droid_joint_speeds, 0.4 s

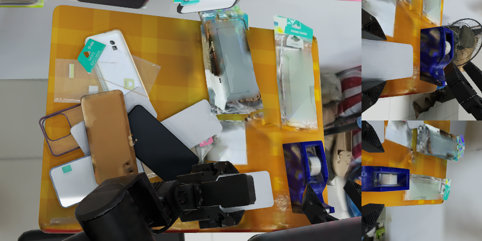R joints 89 -23 -26 -151 -32 9 -5, 192 -319 104, 76 5 -65, 6 -100 0, 84. L joints -4 25 -60 -132 -10 54 -33, 188 -157 43, 6 -77 -64, -100 -7 0, 68. Camera 154 194 903, 19 -27 -94, -6 -96 27

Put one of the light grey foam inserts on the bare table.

[0.03, -0.05, 0.00, 0.01, -0.02, -0.04, -0.05, 0.18, -0.05, -0.06, -0.04, 0.20, 0.01, -0.13, -0.02, 0.40]
